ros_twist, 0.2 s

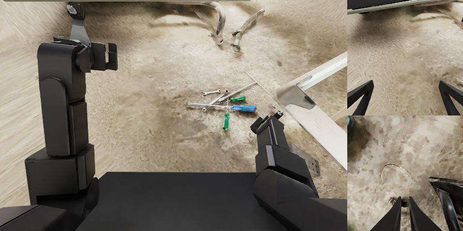R 519 -394 44, 21 -21 -96, -74 -68 -1, 11. L 605 255 450, 83 6 -55, -1 -99 -13, 99. Base. Camera 220 27 756, 49 0 -87, 0 -100 0

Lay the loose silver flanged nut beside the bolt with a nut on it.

right_twist: {linear: {x: 0.005, y: 0.024, z: -0.053}, angular: {x: 0.03, y: 0.02, z: 0.01}}
right_gripper: {position: 0.000}
left_twist: {linear: {x: 0.000, y: 0.000, z: 0.000}, angular: {x: 0.00, y: 0.00, z: 0.00}}
left_gripper: {position: 0.099}
cmd_vel: {linear: {x: 0.000, y: 0.000}, angular: {z: 0.00}}
